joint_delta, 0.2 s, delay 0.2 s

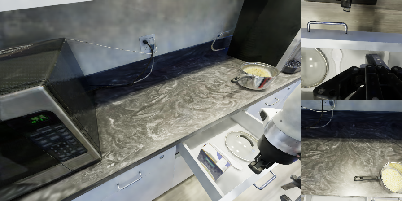R joints 27 -7 -7 -165 0 155 19, 319 125 7, -4 1 -100, -1 100 1, 0. Camera 327 460 464, 69 -29 -66, -46 -88 -9

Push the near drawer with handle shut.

R538463547456515495595501
